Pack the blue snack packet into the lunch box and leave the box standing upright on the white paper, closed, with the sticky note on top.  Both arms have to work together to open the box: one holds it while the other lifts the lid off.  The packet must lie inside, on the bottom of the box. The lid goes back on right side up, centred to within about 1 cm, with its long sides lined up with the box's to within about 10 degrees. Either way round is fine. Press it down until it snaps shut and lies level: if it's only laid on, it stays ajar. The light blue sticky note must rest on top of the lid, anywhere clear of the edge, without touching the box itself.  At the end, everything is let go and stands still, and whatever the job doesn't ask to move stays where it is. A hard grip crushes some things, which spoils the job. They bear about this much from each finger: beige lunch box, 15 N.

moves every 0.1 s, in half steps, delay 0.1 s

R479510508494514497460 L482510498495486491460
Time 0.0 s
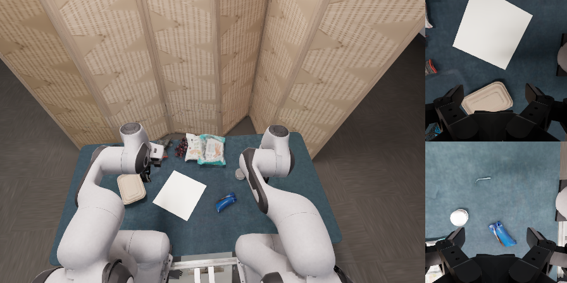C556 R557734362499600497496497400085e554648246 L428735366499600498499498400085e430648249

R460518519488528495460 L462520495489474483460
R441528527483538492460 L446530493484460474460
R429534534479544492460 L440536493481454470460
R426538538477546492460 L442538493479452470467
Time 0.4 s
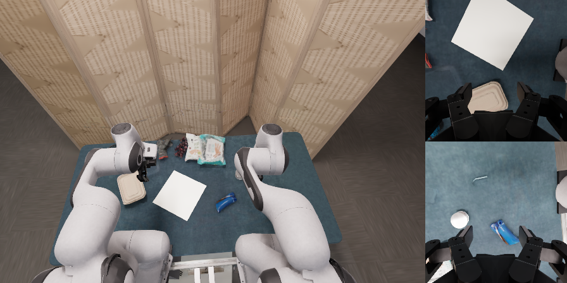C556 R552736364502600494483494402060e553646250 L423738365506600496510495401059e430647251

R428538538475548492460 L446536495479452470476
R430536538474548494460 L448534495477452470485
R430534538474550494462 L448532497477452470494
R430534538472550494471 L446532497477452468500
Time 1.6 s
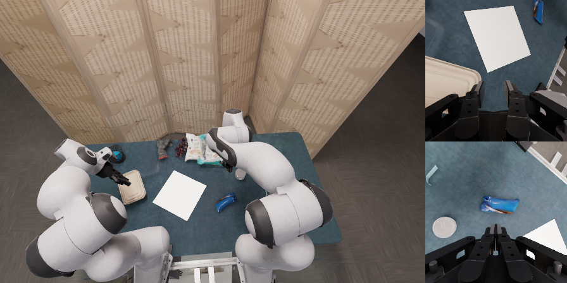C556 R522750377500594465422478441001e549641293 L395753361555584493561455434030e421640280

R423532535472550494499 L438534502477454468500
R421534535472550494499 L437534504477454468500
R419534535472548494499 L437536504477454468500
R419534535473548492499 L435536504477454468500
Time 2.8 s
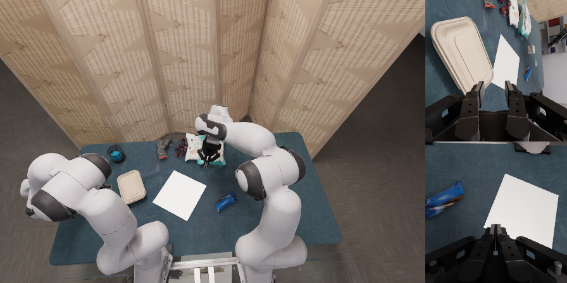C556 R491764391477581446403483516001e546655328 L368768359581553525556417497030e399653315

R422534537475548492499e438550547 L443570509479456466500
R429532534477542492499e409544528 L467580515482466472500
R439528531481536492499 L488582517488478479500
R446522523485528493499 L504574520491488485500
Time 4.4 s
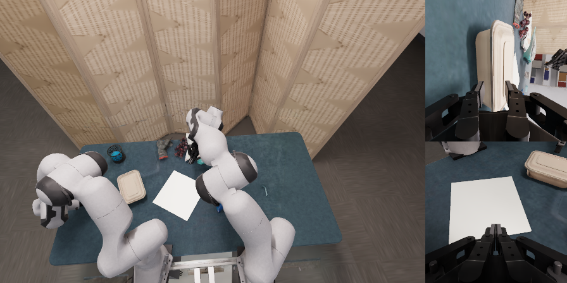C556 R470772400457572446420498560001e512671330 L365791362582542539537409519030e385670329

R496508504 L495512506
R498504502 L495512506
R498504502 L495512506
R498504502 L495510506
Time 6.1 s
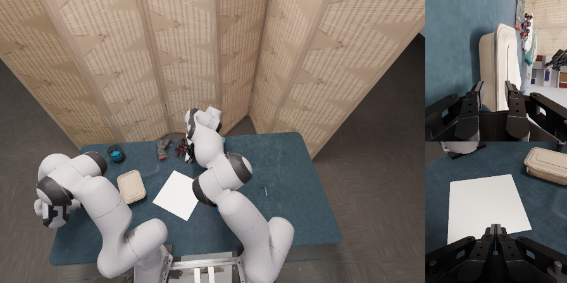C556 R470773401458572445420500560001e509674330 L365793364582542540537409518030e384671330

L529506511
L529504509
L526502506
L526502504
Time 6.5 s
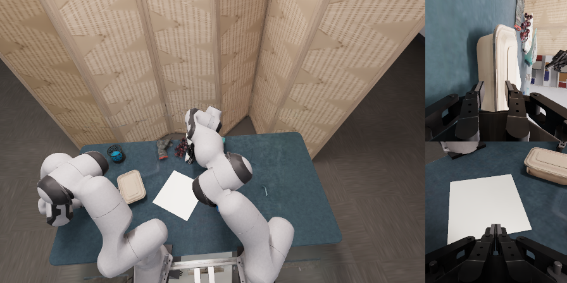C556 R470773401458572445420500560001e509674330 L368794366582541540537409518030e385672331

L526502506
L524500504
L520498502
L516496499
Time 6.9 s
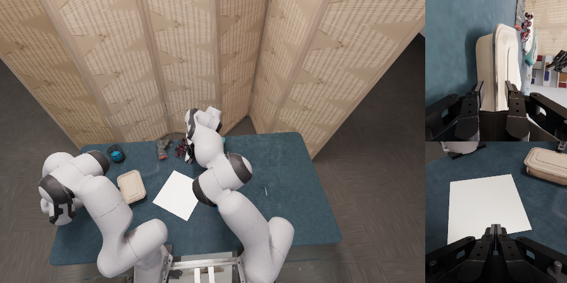C556 R470773401458572445420500560001e509674330 L369795367582541540537409518030e386672331

L514494499
L512494499
L512494499
L508492499
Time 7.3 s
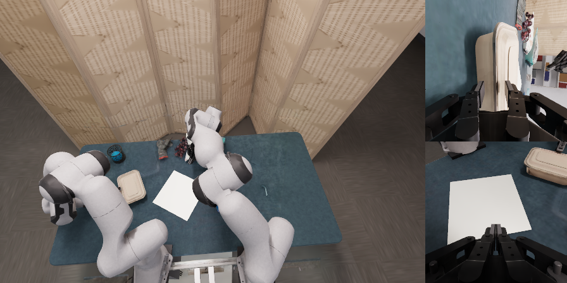C556 R470773401458572445420500560001e509674330 L371796367582541540537409519030e386671331

L504492498
L500494498
L498498498
hold
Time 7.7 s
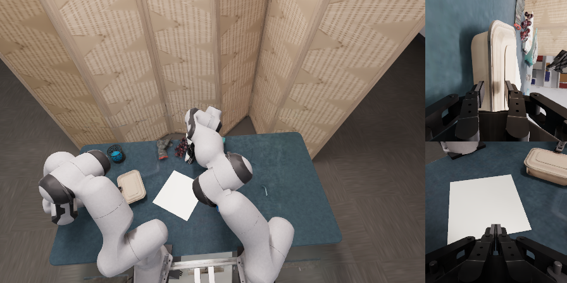C556 R470773401458572445420500560001e509674330 L372794367581542540537409518030e387670331

hold
hold
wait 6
L498502500498500500470
L498502500498500500470
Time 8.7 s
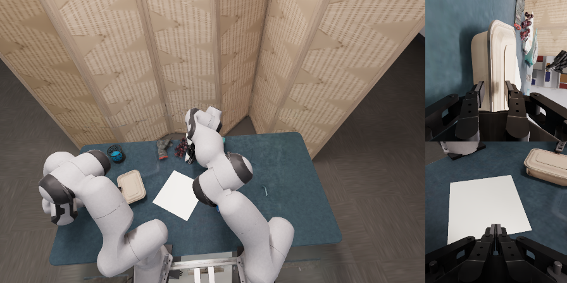C556 R470773401458572445420500561001e509674330 L372794367581542540538409519028e387670331

L498502500498500500474
L498502500498500500483
L498502500498500500488
L498502500498500500488
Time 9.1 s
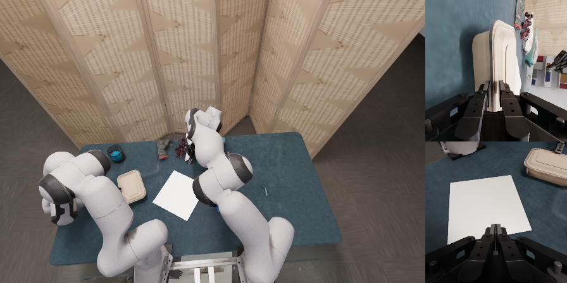C556 R470773401458572445420500561001e509674330 L371794367581542541538409519012e387670331

L498502500498500500488
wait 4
R500506500 L498480500
R498510500 L498458500
R498516500 L498430500500508500490
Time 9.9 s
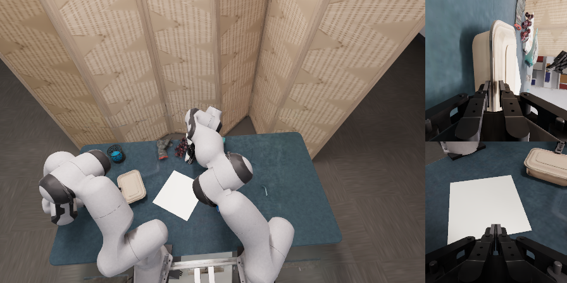C556 R469773401458572445420500561001e509674330 L371794367581542540537409520012e388669331

R500520500e478520498 L498402496502516500490
R502520502e474524498 L501400494502518498490
R500526504 L511396493502528498490
R500532500 L523398490502538498491
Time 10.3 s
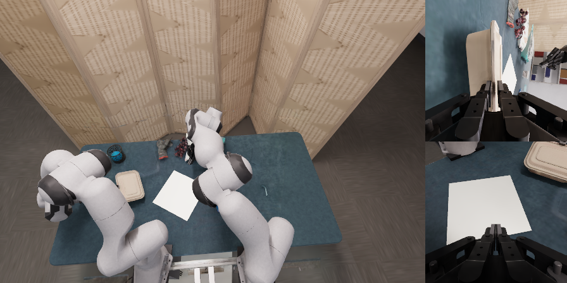C556 R469774400457571445421500562001e509674330 L371785367583543535539410518008e391665328

R500536498 L555422493502542498493
R500538498 L578444499502540498493
R500534500e462540497 L588464500502534496493
R500534502e460542496 L599478499502530496493
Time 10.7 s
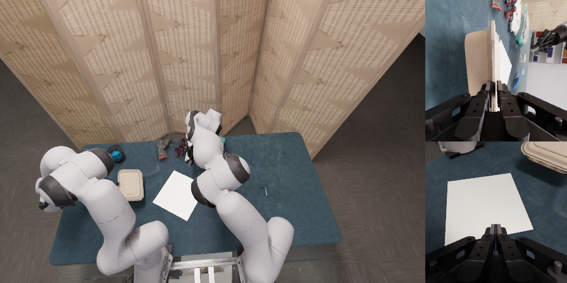C556 R469777400457571445421500562001e507676330 L376776368588544519543410511007e395661327

R500536502 L605484493502528496493
R500536500 L601486491504524496493
R500534500 L601488491506524499493
R502534500 L603490491506524501493
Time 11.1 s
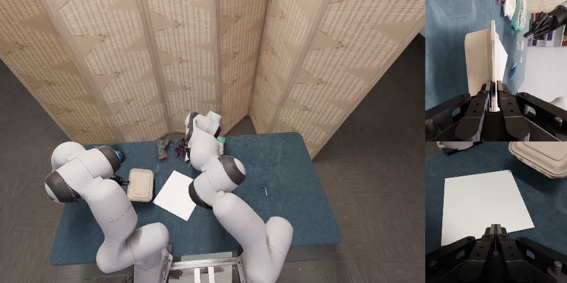C556 R469781400456571445422500562001e504679330 L390776370591542507542409507007e400660328

R500530502e466540497 L597490489506524501493
R500532502e466542497 L601490489506526501493
R500534502 L601490489506526501493
R500534500502494498499 L595490490508524501493
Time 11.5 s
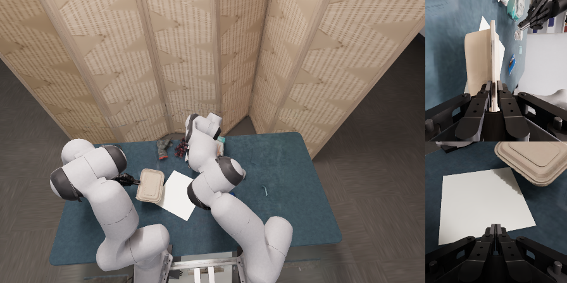C556 R469784400456571445422500562001e503681330 L404778371591541497542409502007e405658329

R500532500500494498499 L597490491506524501493
R500530502 L597490491506526501493
R500528504e470540497 L593490490506524501493
R498526504502494498499e470542495 L595490490506524501493
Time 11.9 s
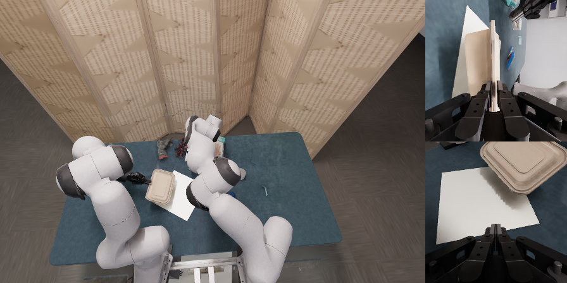C556 R469787399456571445422500563001e501684330 L418779372590541486541409497007e410657330

R498526504502494498499 L595492492506524501493
R498526504502494496499 L591490494506522501493
R498524504502494496499 L583490495504520500493
R498522504502492498499 L571488494504516500493
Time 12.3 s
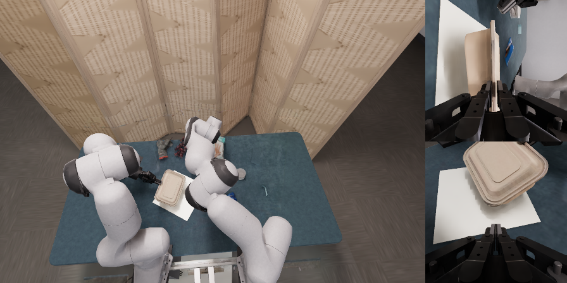C556 R469790399455571445422500563001e500686330 L431780373587542475541409491007e415657331

R500520504504492498499 L559486495504512498493
R500518504502494498499e472538494 L547486494504510498493
R499514506502494498499e473538492 L533486495506506499493
R500516504502494496499 L528486497506504499493
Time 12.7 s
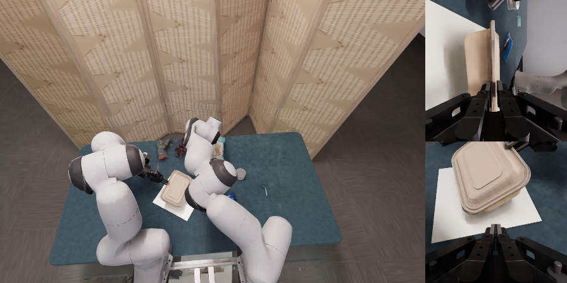C556 R469791399455570445422500563001e499687330 L439781373585542468540409488007e418657332

R498516504502492496499 L526486496
R498516502502492496499 L526484496504504498493
R498514504502492498499 L528486497
R498514504502494498499 L528486497
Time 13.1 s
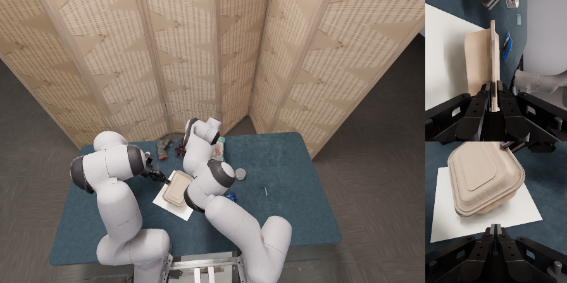C556 R469792399456571445422500563001e498689330 L442781373584542467540409487007e419657333

R500514504502494498499e475536492 L528486497504504498493
R500512504502494498499e475536492 L522486496
R500512502504492496499 L518486496
R500512502504492496499 L512486497
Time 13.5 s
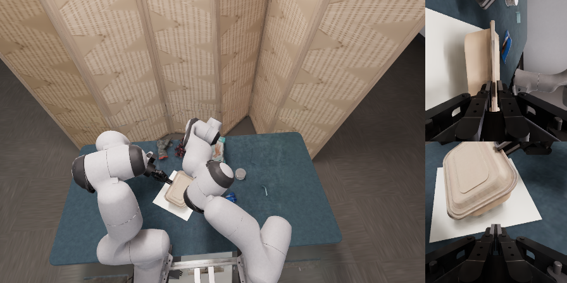C556 R469792399455570445423500563001e497690330 L445781373584542465540409486007e420657333

R498510502502492496499 L508486497
R498508502502494498499 L508486497
R500508502 L508484497
R502506502 L508486497
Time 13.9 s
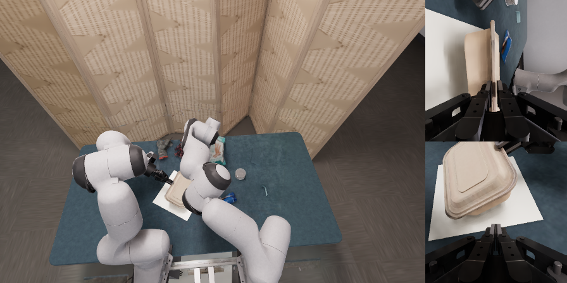C556 R468793399457571445421500561001e495692329 L445782373583542465540409486007e420657333

R504502502 L504486496
L500490496
R500496500 L498494496
R498496500
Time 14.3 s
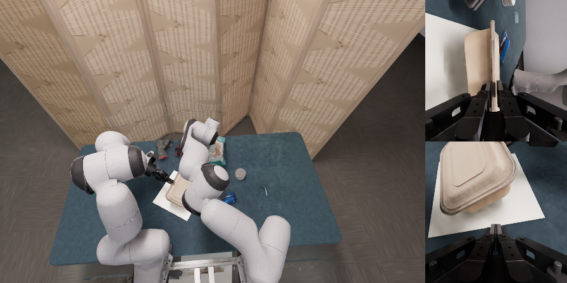C556 R469794400458572445420500560001e494694329 L446780373584542465539409485007e420655331

R498496500
R498496500
R498496500
R498496500
R498496498
R498496498
R498496498
R498496500
hold
R497500494 L506512499498502498493
R495504490 L514522495499502494493
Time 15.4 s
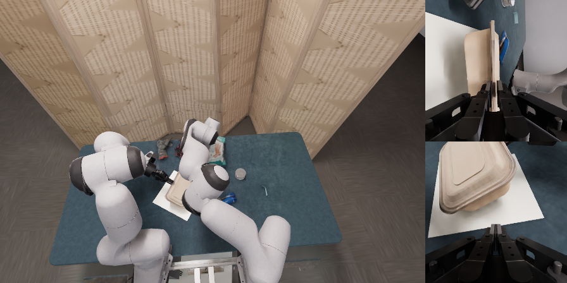C556 R468794400458572445420500560001e494694329 L446779372584542466539409485007e420655331

R493510483 L521530494497502492493
R494514479 L525538492495502490493
R492518477 L525538492495502490493
R492518475 L520534496497502490493
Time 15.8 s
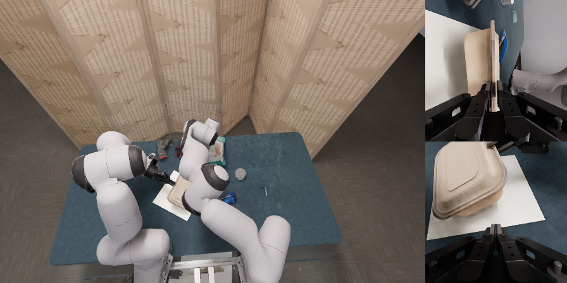C556 R468795398458571444420500560001e494694329 L449782371585539465536408486007e420657333

R492518477 L508530503499502494493
R492518479e480506476 L495526510
R494518481e480506476 L487524515
R497520484 L482526518
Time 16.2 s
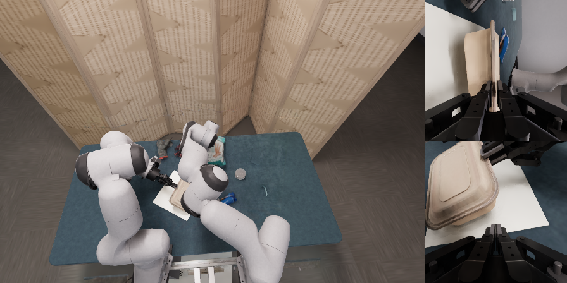C556 R466796395457570443420500561001e493694328 L451786369586536464534407487007e420660337

R501520488504500496499 L480532518
R505520490507500495499 L476536520
R505520492507500495499 L476540520
R505522494507498495499 L474546520
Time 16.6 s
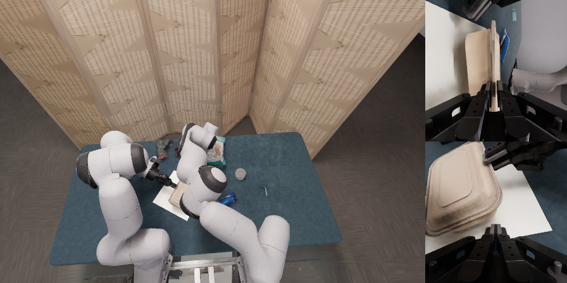C556 R465797393456569443421500561001e492694326 L450787370586535464533406487008e419661338

R504522496507498495499 L474548520
R504522496509500495499 L476550518
R506522497508500497499 L480544516
R506524497509500495499 L485538513
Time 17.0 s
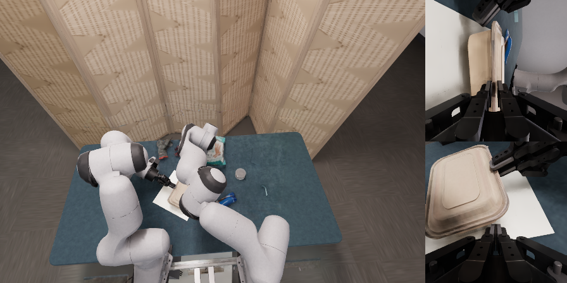C556 R464797392456569442421500561001e491694325 L448790371587535465532406487008e418664340

R503522494509500495499e480516478 L489532513
R499520494509500495499e478516476 L493528513
R499520492509498495499 L495526516
R495522490507498495499 L496526518
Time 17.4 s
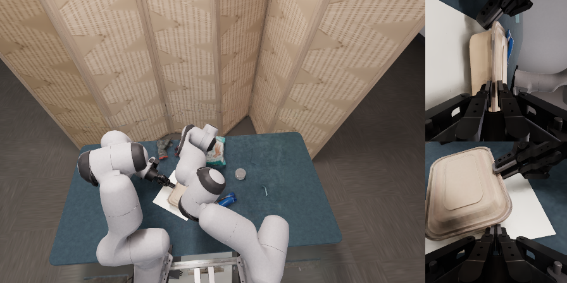C556 R464798391456569443421500561001e491694324 L447791372587535465532406487008e417665341

R493522487505498494499 L498526520
R489522483504498496499 L500526524
R491522483504498496499 L500518524504502500492
R491522483504498496499 L500512522508502499492
R491522483504498496499 L500508522510502499492
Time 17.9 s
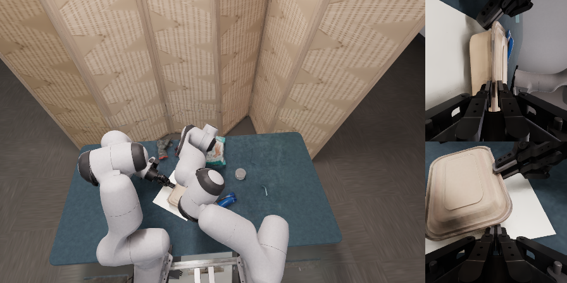C556 R464798391456570444421500561001e490695324 L447791372587535465532406487008e417665342

R491522483504498496499 L500504522512502497492
R491522483504498496499 L502498522514502497492
R491522483502496496499e478520476 L502494520516502495492
R491522483e478522478 L502490520516500495492
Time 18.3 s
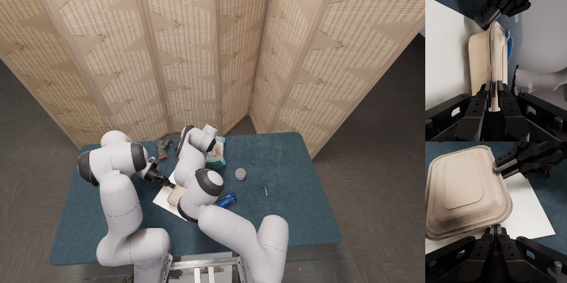C556 R464798391456571445421499562001e489695323 L447791372587535465531406484009e417665342

R491520483 L502490520514500497492
R494518481 L502490520512500497491
R496516482 L504492520510500497491
R498512482 L504492520510500499491
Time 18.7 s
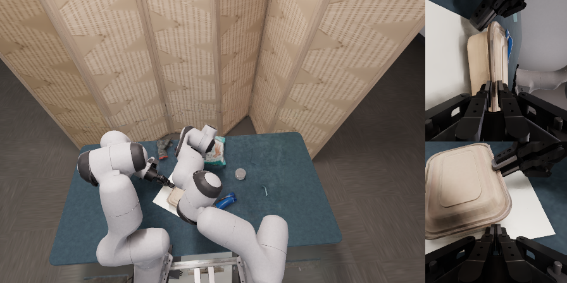C556 R463799391456572446421499561001e488696322 L447791372587535465530406482009e417665341

R500512482 L504492520510500499491
R499510484 L504492520510500499491
R499510484 L504492520508498499491
R499508484 L502494520506498501491
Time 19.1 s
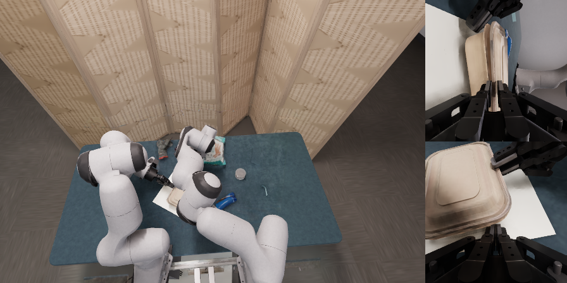C556 R463800391456572446421499562001e488696322 L447791372587534465529406480009e417665341

R499508484 L502496520506498501491
R500508482 L502496520506498501491
R500508482 L502496520
R500508482 L502496520
R500508482 L502496520
R500508482 L502496518
R500508482 L502496518
R500508482 L502496518
R500508482 L502496518
R503506488 L499494514508496499491
R507506493 L497490510512496497491
R509504493 L495488508514496497491
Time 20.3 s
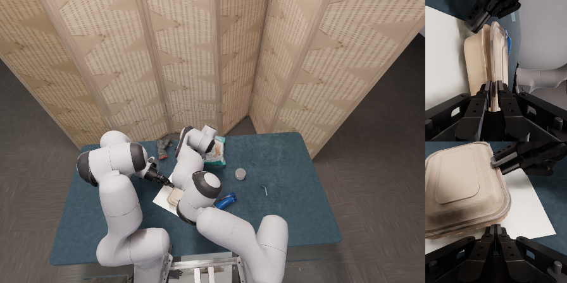C556 R463800391456572446421499562001e488697322 L447791372587534465528407478009e417664341

R510504495 L495484506514496495491
R510504495 L495480506516496495491
R510504495 L495478506516496495491
R510502495 L498466504512496497491
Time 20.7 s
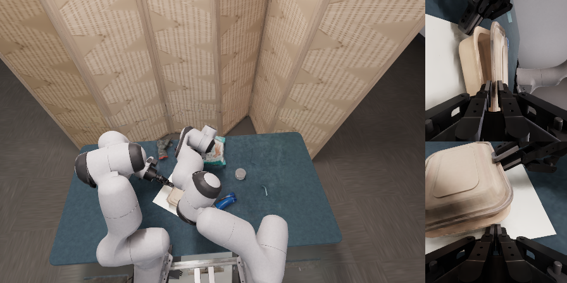C556 R463800391456572446421499561001e488697322 L446789372588534467526407473009e416663340

R509502495 L497458506506494499491
R510502497 L497458508504494500491
R510500501 L497456508498496502491
R511496509e496512502 L498458504492496503492
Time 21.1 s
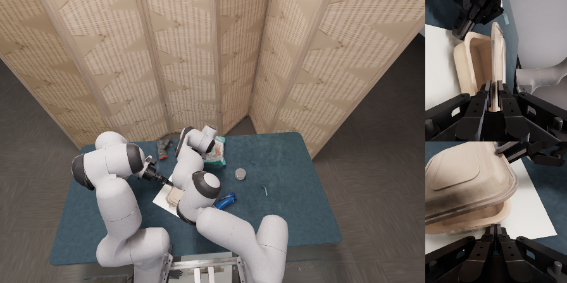C556 R464800390457571444421499561001e488697322 L446785372588535469525409468008e416660336

R513492515e498510502 L498464498488496505492
R512492521 L499468492486498505493
R510492525506502499499 L501470486484498505493
R508492527506502499499 L502470482482500504493
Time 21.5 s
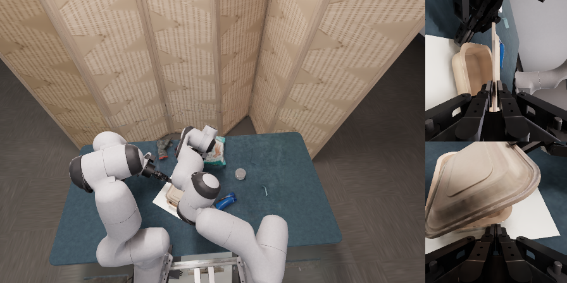C556 R465800390458570442420501560001e487699322 L446781375588536471528409470007e417658334

R508492527506502499499 L502468480480502504493
R506494525 L500474480484502503493
R504496522 L500480478486504503493
R504496520 L498486478488504503493
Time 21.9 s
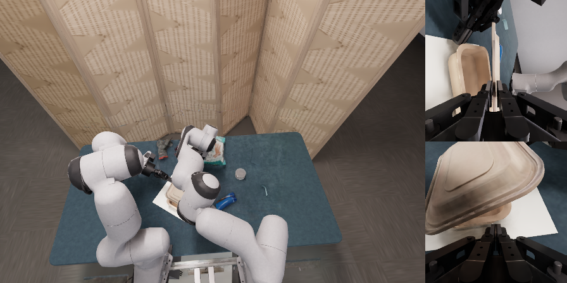C556 R466799391458571443420501560001e487699322 L446778375588536470529408474007e417657332

R504498518 L498488478490504501493
R504498518 L498488478490504501493
R503498514 L498488478490504501493
R501500510 L498490482492504501493
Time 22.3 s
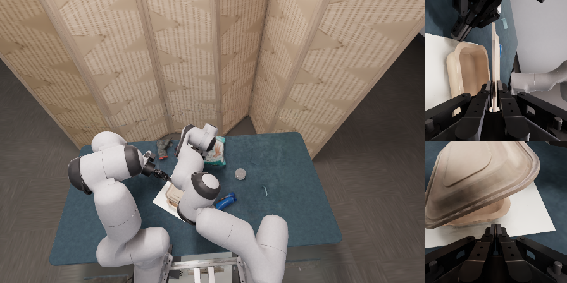C556 R466798392459572444420500560001e487699322 L446778374588536469529408475007e417656332

R499502508 L497494488
R499502506 L499496494
R498504504
R498504502
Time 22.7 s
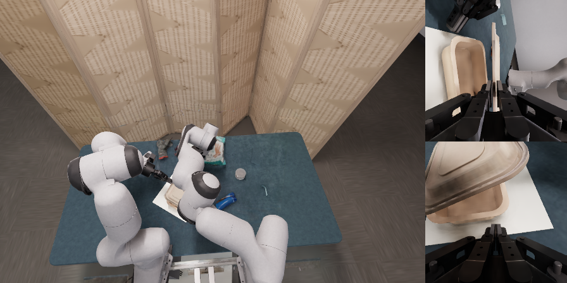C556 R466798393458572444420500560001e488699323 L446777372587535467529407478007e418656331

hold
hold
hold
hold
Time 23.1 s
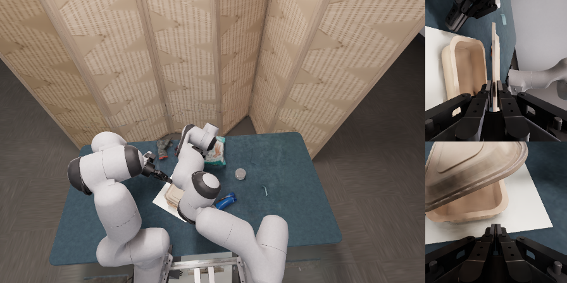C556 R467799393458572445420500560001e488699323 L446777372587535467529407478007e418656331

hold
hold
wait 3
R505482516500500500540 L488502503
R511466535500500500540 L476502504498500498493
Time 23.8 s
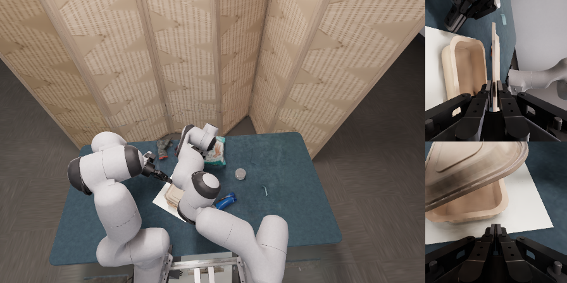C556 R466799393458572445420500560001e488699323 L446777372587535467529407478007e418656331

R514438541504486500540 L461502505496500496493
R519414540508474501540 L451502508495500493493
R518418524506470499540 L457506512495500493493
R517414508508460499540 L444510515495502493493
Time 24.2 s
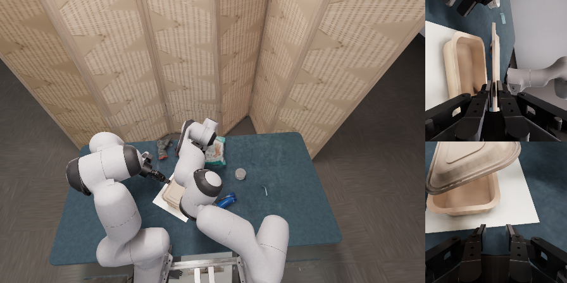C556 R467793400460574446418497556033e490698325 L442776371588534467529406479007e416656331

R518412496510452499540 L434514518493504491493
R528418484512446499535 L418514521491504489493
R532422477514444497526 L404516521489504487493
R541432468514442497518 L396518523489504485493
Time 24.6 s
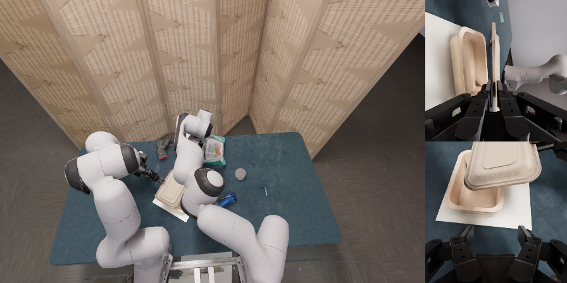C556 R467783402469577445409493541062e491696325 L435775372588531465526405482007e413659334

R546442460514442497510e490456453 L394520523487504485493
R537458463508458497500e493464463 L422522521491504487493
R542466460508460499500 L426522521493504489493
R552470460512456501500 L426520521493504487493
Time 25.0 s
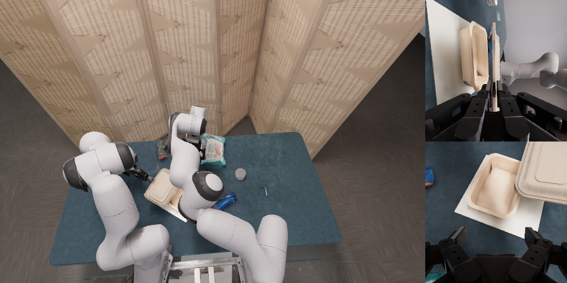C556 R471775399486583445401492513080e489691320 L420775373590524463521403488007e405667339

R562472455516450499500 L424518519493506487493
R565472448518448500500 L420518519493504487493
R550478454512462499500 L440520517495504491493
R548482452512464501500 L450520516495504491493
